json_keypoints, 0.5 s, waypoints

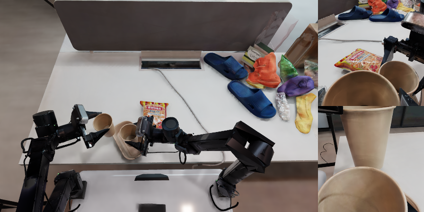R 188 84 144, 17 97 -20, 98 -17 -1, 70. L 206 184 217, 47 -85 -26, -87 -49 2, 76. Camera -127 -15 869, 53 -2 -85, -2 -100 2
{"right": {"points": [168.6, -31.9, 167.9, 144.3, 91.7, 144.5, 232.7, 76.3, 143.3]}, "left": {"points": [150.0, 285.0, 247.4, 164.1, 159.9, 217.5, 248.2, 207.2, 215.5]}}

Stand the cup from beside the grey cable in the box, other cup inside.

{"right": {"points": [167.4, -30.8, 107.8, 144.3, 92.6, 84.2, 230.5, 77.4, 82.8]}, "left": {"points": [150.1, 277.5, 246.4, 161.8, 152.3, 217.5, 245.5, 196.5, 215.2]}}
